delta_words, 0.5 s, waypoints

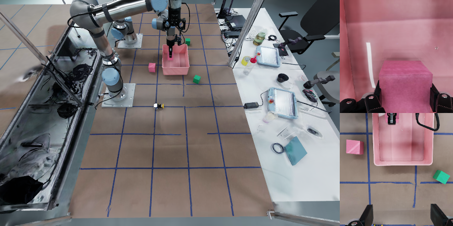R 26 594 943, 0 100 0, 100 0 1, 78. L 6 949 1189, 0 100 0, 0 0 -100, 57. Camera 1012, 0 87 49, 100 0 0

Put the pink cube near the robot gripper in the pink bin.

R tipaway 0 close 1 L down 14 open 19
